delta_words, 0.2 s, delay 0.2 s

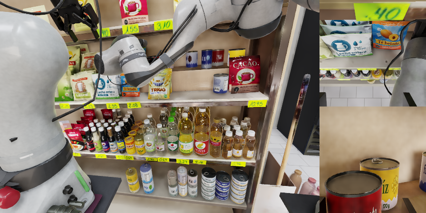R -37 74 823, 52 9 85, 85 0 -52, 88. L -268 -45 599, 9 89 45, 98 -1 -19, 88. Camera 242, -4 38 92, 100 10 0

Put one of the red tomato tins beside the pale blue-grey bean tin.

R right 1 away 21 tipaway 1 ccw 1 tipright 1 open 1
